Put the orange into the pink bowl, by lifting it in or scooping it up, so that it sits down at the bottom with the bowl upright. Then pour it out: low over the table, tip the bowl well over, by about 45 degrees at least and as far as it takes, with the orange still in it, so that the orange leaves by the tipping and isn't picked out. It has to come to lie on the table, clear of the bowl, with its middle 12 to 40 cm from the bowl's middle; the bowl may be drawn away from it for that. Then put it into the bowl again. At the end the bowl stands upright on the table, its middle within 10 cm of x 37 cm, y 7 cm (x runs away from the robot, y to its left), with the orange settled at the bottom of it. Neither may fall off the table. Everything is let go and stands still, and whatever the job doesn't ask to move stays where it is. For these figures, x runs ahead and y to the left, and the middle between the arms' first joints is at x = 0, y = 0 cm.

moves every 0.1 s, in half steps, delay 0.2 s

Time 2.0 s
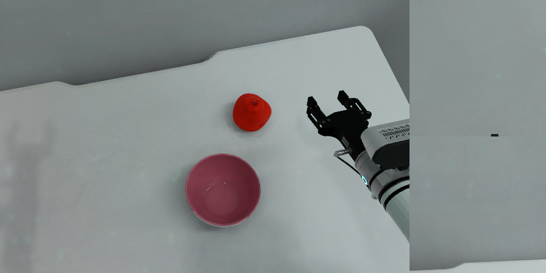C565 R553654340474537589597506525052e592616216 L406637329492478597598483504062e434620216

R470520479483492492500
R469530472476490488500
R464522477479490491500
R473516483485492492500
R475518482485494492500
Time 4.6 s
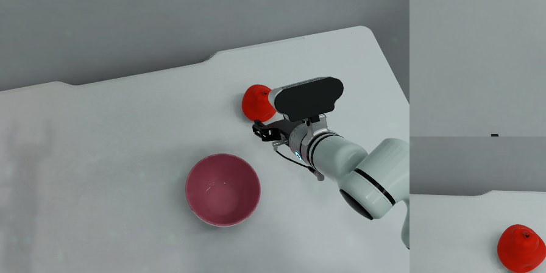C565 R532671341481575563596500529052e585619252 L406637329492478597598483504062e434620216

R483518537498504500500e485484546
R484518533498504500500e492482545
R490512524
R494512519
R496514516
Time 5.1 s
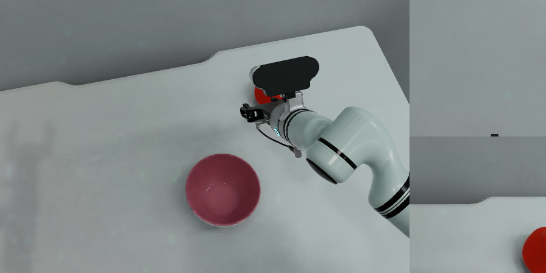C565 R527675351484576562597500525052e580617263 L406637329492478597598483504062e434620216

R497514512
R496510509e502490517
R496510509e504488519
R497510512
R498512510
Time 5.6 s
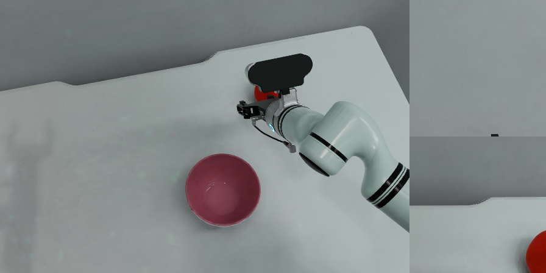C565 R526678354484577562597500525052e579615266 L406637329492478597598483504062e434620216

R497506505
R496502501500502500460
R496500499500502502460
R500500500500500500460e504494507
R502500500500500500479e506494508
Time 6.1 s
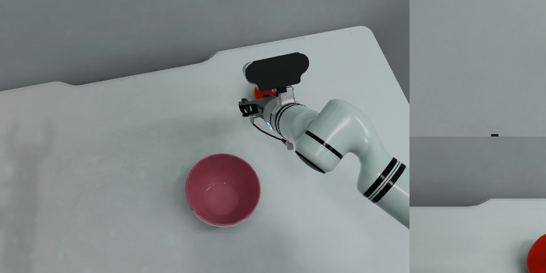C565 R526680356484576563597500524030e578614268 L406637329492478597598483504062e434620216

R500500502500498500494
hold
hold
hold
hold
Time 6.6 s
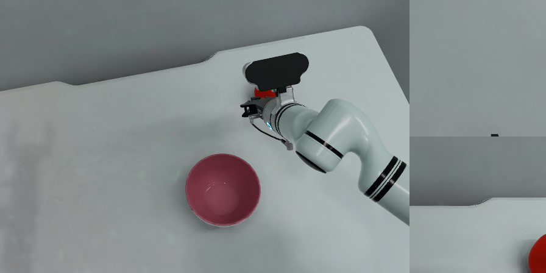C565 R526680355484576562597500525000e579614268 L406637329492478597598483504062e434620216

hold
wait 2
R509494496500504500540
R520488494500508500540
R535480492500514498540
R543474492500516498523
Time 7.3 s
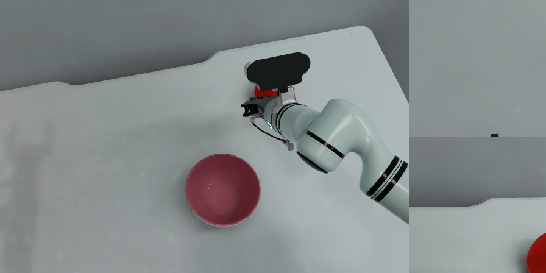C565 R527679355485576563597501523018e579614268 L406637329492478597598483504062e434620216

R543472490500516500510
R548472489500518500500
R541478491500516500500
R528482492500512500500e514494501
R515490497e511494505
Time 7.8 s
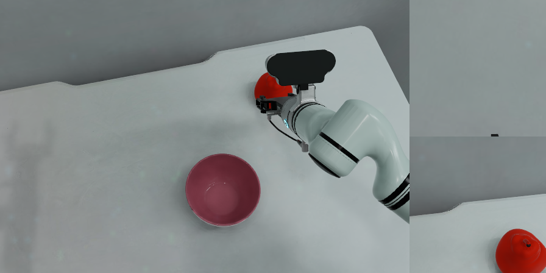C565 R537673353494577564600500509050e582615266 L406637329492478597598483504062e434620216

R506496499
hold
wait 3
R498502516
R498502536
R496506554
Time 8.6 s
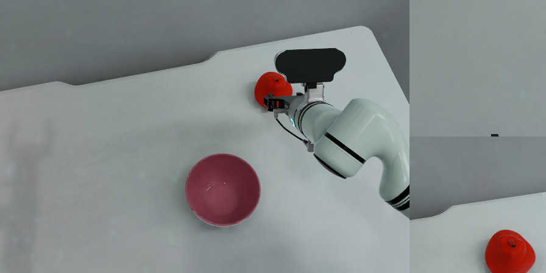C565 R540672352497577564600500505050e583614267 L406637329492478597598483504062e434620216

R494512554
R494514544
R496514534
R496516526
R497516520
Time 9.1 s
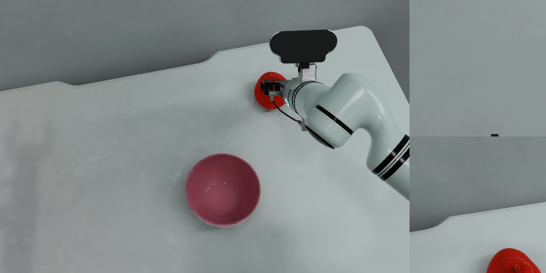C565 R539674363497577564600500505050e579611273 L406637329492478597598483504062e434620216

R494512515
R495510513
R494508509
R494508507
R496510509
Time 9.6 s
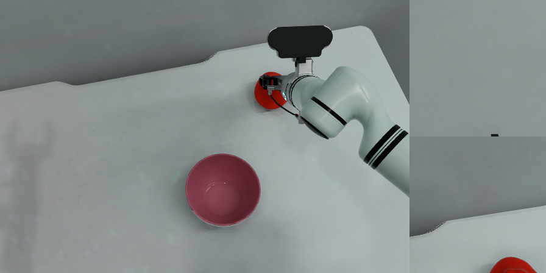C565 R539678368497577564600500505050e577610275 L406637329492478597598483504062e434620216

R496510509
R495506505500498500460
R496502501500498500460
R496500501500500502461
R498500500500500500480
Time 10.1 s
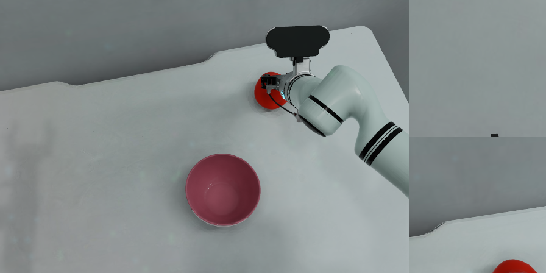C565 R539680369497577564600499506029e575609276 L406637329492478597598483504062e434620216

R498500500500500500495
hold
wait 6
R500496500
R500492500
R495476495500496500497
